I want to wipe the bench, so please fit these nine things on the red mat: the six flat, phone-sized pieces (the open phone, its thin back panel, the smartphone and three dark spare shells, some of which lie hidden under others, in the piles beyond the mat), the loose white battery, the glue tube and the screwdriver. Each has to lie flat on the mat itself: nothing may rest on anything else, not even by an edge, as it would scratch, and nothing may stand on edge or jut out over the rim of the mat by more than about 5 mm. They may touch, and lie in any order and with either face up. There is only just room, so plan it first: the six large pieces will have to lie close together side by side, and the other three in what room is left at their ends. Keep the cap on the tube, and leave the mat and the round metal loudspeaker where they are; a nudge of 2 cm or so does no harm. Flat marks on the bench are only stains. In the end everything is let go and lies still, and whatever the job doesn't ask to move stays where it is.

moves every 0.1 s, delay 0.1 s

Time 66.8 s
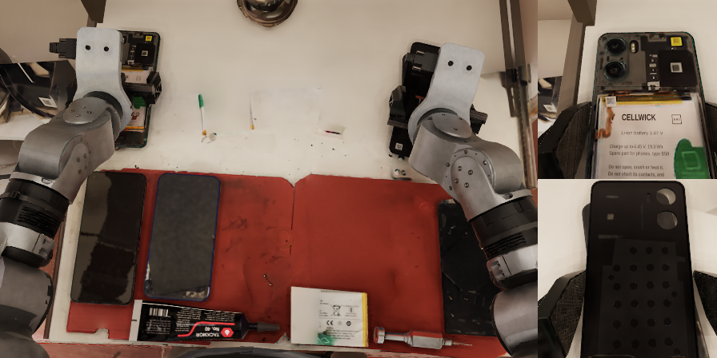C573 R543672330518571568596502472074e552628258 L446673340505564577600501493074e433630262

L499498500
R500497500 L499496500
R500495500 L500494500
R500492500 L499490500
R500489501 L499486501
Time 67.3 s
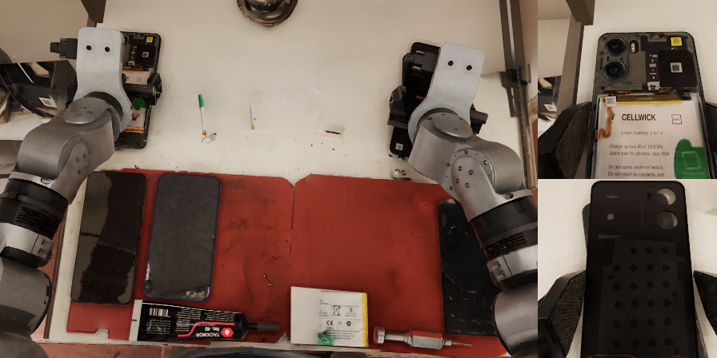C573 R544671330519571568596501472074e552628258 L446672340505565576600501492074e433629262

R500484502 L499480502
R499480502 L500477503
R499484501 L501481503
R498491501 L501488502
R499495502 L500493502
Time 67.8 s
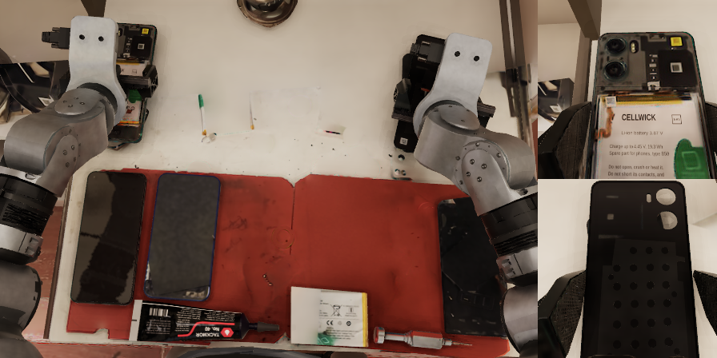C573 R544666330519571568596501472074e553626258 L446667340505565576600502492074e431627262

R500496502 L499494503
R500497502 L499495503
R500497501 L499495503
R501497501 L499496502
L499497501
